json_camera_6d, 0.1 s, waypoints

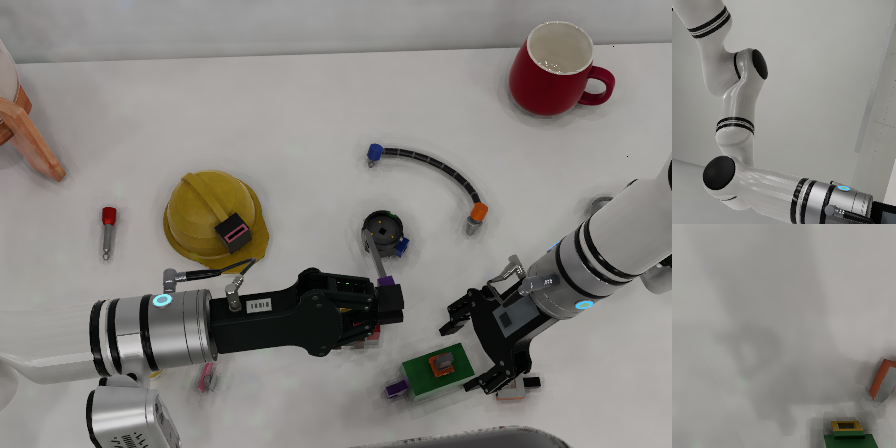R 129 129 735, -41 52 75, 35 85 -40, 53. L 41 62 567, 99 -12 5, 4 63 77, 12. Camera 775, 0 -43 -90
{"right": {"position": [0.129, 0.129, 0.735], "rotation": [0.845, -0.097, 0.527, 0.346, 0.849, -0.399], "gripper": 0.053}, "left": {"position": [0.041, 0.062, 0.567], "rotation": [0.127, 0.763, -0.634, 0.038, 0.635, 0.772], "gripper": 0.012}}

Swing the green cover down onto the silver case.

{"right": {"position": [0.130, 0.133, 0.742], "rotation": [0.844, -0.090, 0.529, 0.342, 0.850, -0.401], "gripper": 0.053}, "left": {"position": [0.041, 0.062, 0.567], "rotation": [0.129, 0.761, -0.636, 0.043, 0.637, 0.770], "gripper": 0.000}}
